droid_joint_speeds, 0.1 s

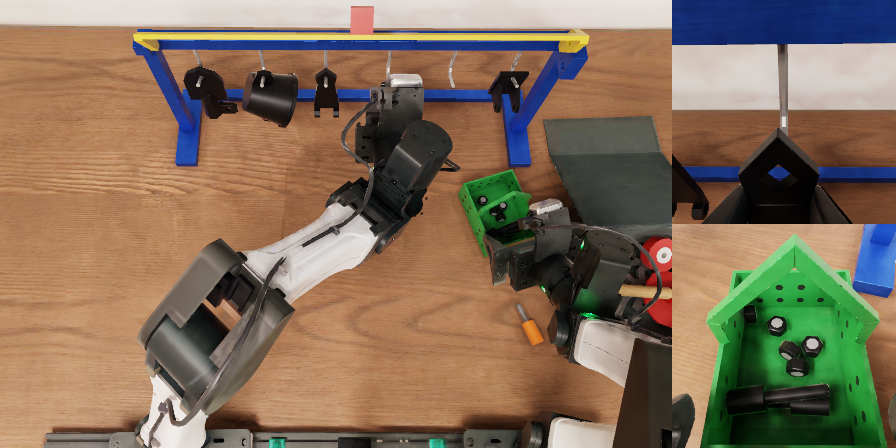R joints -12 87 16 32 -26 -18, 325 -254 62, 78 25 -58, 30 -95 0, 95. L joints -45 116 77 17 -42 -15, 477 -46 197, 96 1 -29, 1 -100 -1, 28. Camera 42 35 898, 34 -1 -94, 0 -100 0

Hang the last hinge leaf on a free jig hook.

[0.00, 0.00, 0.00, 0.00, 0.00, 0.00, 0.00, 0.02, 0.03, 0.01, 0.03, 0.01, 0.02, 1.00]
